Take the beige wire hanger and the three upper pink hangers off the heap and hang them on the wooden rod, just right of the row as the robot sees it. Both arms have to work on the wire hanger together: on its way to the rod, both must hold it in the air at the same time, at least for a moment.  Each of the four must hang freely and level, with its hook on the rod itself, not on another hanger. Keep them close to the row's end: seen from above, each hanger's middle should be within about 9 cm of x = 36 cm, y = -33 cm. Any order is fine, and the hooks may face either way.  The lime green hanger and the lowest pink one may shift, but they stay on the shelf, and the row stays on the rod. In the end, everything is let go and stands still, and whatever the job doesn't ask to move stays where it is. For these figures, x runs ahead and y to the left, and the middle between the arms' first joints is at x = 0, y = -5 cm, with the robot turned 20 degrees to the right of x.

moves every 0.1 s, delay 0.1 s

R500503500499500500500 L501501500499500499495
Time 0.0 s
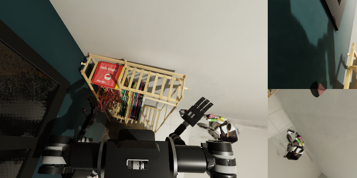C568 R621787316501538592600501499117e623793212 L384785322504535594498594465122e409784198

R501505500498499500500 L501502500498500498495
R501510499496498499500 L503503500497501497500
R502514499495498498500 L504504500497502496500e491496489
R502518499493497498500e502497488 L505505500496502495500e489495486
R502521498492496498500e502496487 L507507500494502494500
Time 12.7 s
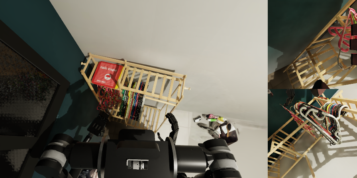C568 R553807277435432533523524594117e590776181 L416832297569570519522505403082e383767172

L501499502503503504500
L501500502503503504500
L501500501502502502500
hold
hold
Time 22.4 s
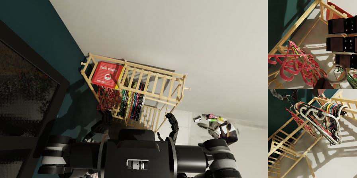C568 R553807277435432533523524594117e590776181 L429815311575545549498575434035e396788202

L497492498502497487500
L497492498502497487500
L497492498501497487500e502501505
L496491498501497487500e502501504
L498492496502498488500
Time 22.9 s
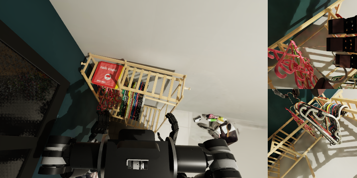C568 R553807277435432533523524594117e590776181 L427810310581524554520575437035e399789206

L498492495502498489500
L498492494502498489500
L498492493502498490500
L499491491501498491500
L500491489501498492500
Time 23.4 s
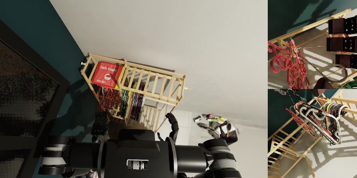C568 R553807277435432533523524594117e590776181 L427806306582506557536571440035e403788206

L500491486501499493500e501496491
L500491485501499494500e498495489
L502492483501499495500
L502492483501499495500
L502491482502499496500
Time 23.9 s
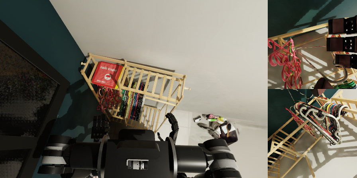C568 R553807277435432533523524594117e590776181 L427801299581496558545568442035e406786201

L502491481502500496500
L502492479501500497500e496493485
L502493477501500498500e493493484
L504494474502501498500
L503493474
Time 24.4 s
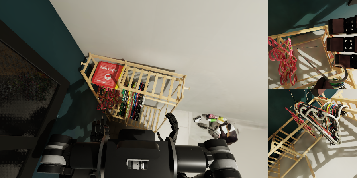C568 R553807277435432533523524594117e590776181 L429796286581489557549567444035e405782193

L503493474502501500500
L503494473e492493486
L503495475502501500500
L504495477
L502497483
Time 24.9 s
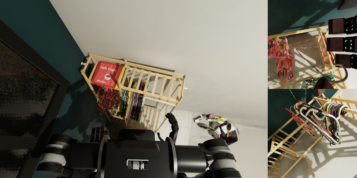C568 R553807277435432533523524594117e590776181 L431793273582487555547569445035e403778187

L501498487501500500500e491497494
L500499492e488500498
L500500496
hold
hold
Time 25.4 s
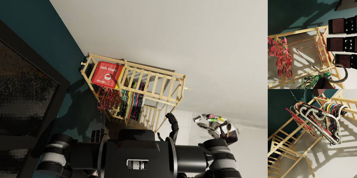C568 R553807277435432533523524594117e590776181 L431792269583487555547570446035e401777185

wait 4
L502498496501501500500
L503496492
L505494486502502501500
L508492480503503501500e490495492
L510489474504505501500e487493489
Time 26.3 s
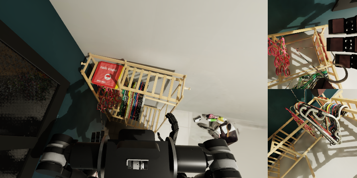C568 R553807277435432533523524594117e590776181 L432790264584486553546571447035e400776183

L513486468504506501500
L513486466504505501500
L514485466505506501500
L513486469505507502500e485492489
L512487471504507501500e483492491
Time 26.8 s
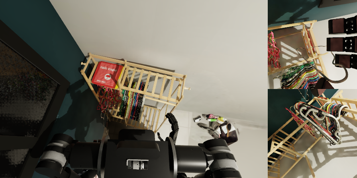C568 R553807277435432533523524594117e590776181 L439782247589483543539577450035e396772177

L512489476503509500500
L511490482502509501500
L510492488502509501500
L509493491502510500500
L508495497502511499500e485504506
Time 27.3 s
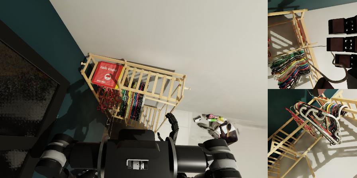C568 R553807277435432533523524594117e590776181 L444777237595482527529580448035e389769175

L508496501501511499500e483506508
L507497506500512500500
L505499511499513500500
R501498499501499501500 L504500514499513499500
R502497499502499501500 L505500515500513499500
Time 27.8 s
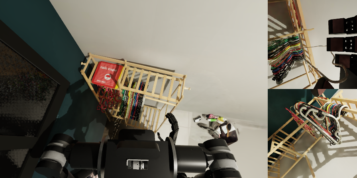C568 R554806277435431533523523594117e591777182 L448776239598481504517579442035e383773180

R503495498505498500500 L505500515500514499500
R504493497507497499500 L505500516499514499500
R506490497508496499500 L505500516499513499500
R507487496510494500500 L505501516500513499500
R508486495511494500500 L505501516500513499500
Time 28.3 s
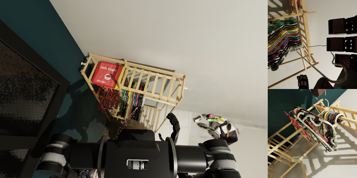C568 R556802276433428520517512598117e595779185 L451776247595479478503578437035e380780191

R508486495512494500500 L505500516499513499500
R508486495512494500500 L505500516499514499500
R509486496512494500500 L505501516499514499500
R509485495512494500500 L505501517499513499500
R508485495512494499500 L505500517499513499500
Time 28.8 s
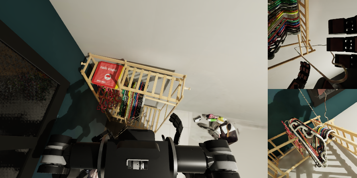C568 R560793272432427494504487599117e602785192 L454777256584476452486576437035e380787208

R508486495512494499500 L506499516500513499500
R507486495512494500500 L506499516500513499500
R506486496512494500500 L505498516499514499500
R505486497512494500500 L505497516500514499500
R503486498513494500500 L504494516501513499500
